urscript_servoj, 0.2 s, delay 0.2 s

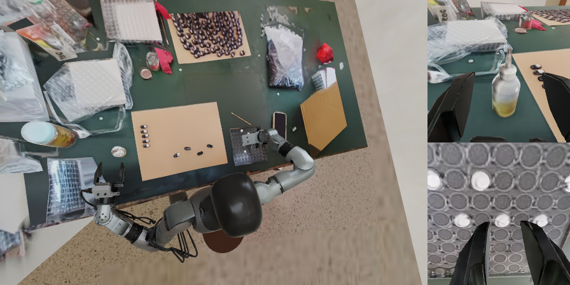R joints -102 -93 124 -12 23 13 44, 209 -289 18, 1 -1 -100, 100 -1 1, 27. L joints 22 30 57 -15 -43 17 -55, 191 341 120, 97 -20 -14, -20 -98 2, 61. Camera 176 168 847, 5 -29 -95, -17 -95 28
servoj([-1.7859, -1.6164, 2.1675, -0.2120, 0.4058, 0.2238, 0.7755]) # right
rq_move(172) # right
servoj([0.3887, 0.5181, 1.0006, -0.2542, -0.7423, 0.2914, -0.9646]) # left
rq_move(64) # left

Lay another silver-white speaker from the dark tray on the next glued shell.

servoj([-1.7769, -1.6109, 2.1722, -0.2032, 0.4171, 0.2189, 0.7762]) # right
rq_move(171) # right
rq_move(63) # left
